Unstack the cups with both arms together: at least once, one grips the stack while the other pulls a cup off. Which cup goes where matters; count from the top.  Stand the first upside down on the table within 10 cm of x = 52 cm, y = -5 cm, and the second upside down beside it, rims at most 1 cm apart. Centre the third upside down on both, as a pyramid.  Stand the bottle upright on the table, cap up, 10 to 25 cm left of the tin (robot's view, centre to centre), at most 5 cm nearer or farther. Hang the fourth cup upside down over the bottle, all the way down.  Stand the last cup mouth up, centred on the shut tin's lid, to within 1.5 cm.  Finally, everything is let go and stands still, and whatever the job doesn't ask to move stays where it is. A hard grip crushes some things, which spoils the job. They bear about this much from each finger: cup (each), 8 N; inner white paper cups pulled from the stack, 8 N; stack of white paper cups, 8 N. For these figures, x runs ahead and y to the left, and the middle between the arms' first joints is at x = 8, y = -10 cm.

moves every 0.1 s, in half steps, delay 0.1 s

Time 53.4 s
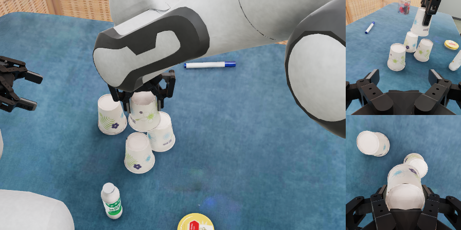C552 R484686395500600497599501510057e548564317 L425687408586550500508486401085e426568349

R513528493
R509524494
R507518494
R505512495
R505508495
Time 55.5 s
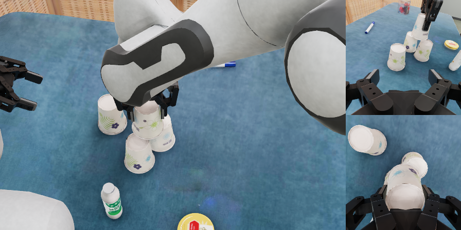C552 R485690394500600498599500511057e548564317 L425687408586550500508486401085e426568349

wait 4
R500504498498500498500
R499508496496500499500
R498512498
R498516498
R496516501
R496516501
R495514503
R495514503
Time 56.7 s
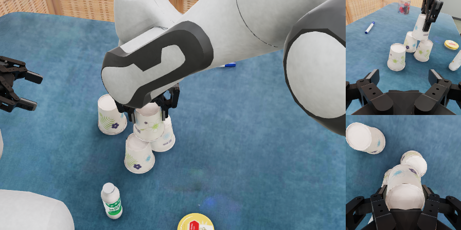C552 R486691393501600498599499511057e548564317 L425687408586550500508486401085e426568349

R495514503496500499520
R495514503496500499520
R493512504496500499517
R493508506496500501508
R495492505
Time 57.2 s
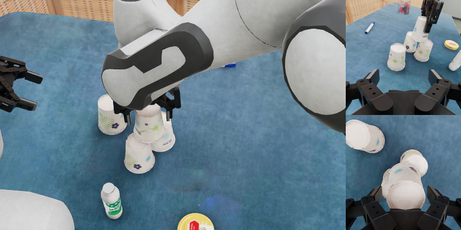C552 R485693393501600497599499511077e548565319 L425687408586550500508486401085e426568349

R498480502
R504460497
R504446491
R505428487
R507414482
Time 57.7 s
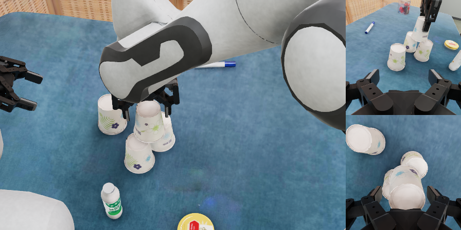C552 R485689394501600496600499510077e548564318 L425687408586550500508486401085e426568349

R500408492
R492410502
R465430528500496500500
R439448549
R409490574498494502500
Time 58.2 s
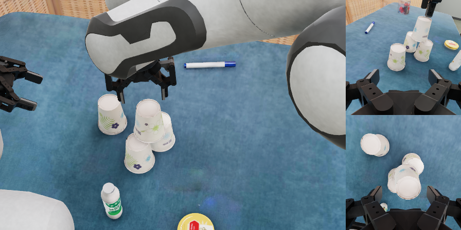C552 R482675398503600497599498510077e546564316 L425687408586550500508486401085e426568349

R386530591498494502500
R387576588497494505500
R396606580495496505500
R424610558495498505500
R446600544
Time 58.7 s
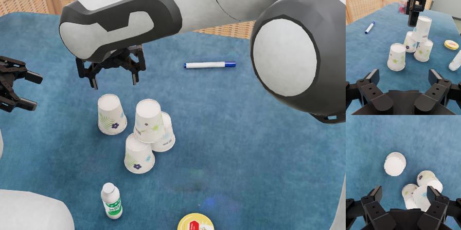C552 R465686410503600498599498514077e541575331 L425687408586550500508486401085e426568349

R463574530
R474552524503500505500
R481530516503500505500
R484520511505500505500
R486510509505500505500
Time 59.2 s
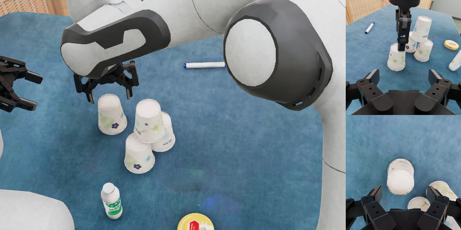C552 R462700413503600495599498514077e538585341 L425687408586550500508486401085e426568349

R486506509505498505500
R487498509505498505500
R487494509505500505500
R487492509503500505500
R487490509503500505500
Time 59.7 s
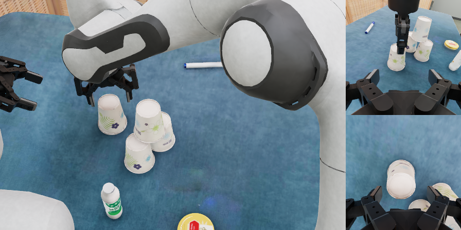C552 R462701414503600496599498514077e537586341 L425687408586550500508486401085e426568349

R487490507503498505500
R489490506503498505500
R491492504
R494494501
R498494498
R499496496
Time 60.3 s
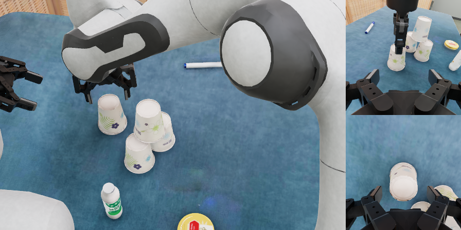C552 R461701415501600498599500513077e537586341 L425687408586550500508486401085e426568349

R499496496
R501496496
R501496496
R501496496
R501496496
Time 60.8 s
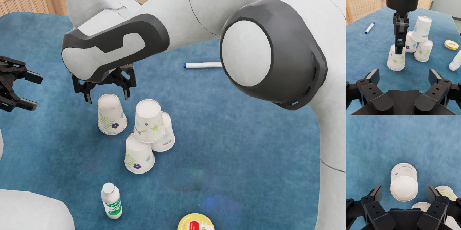C552 R460701415501600498599500514077e537586341 L425687408586550500508486401085e426568349

R501496496
R504498497
R504498497
R504498497
R504498497
R504498497
R504500497
R504500497
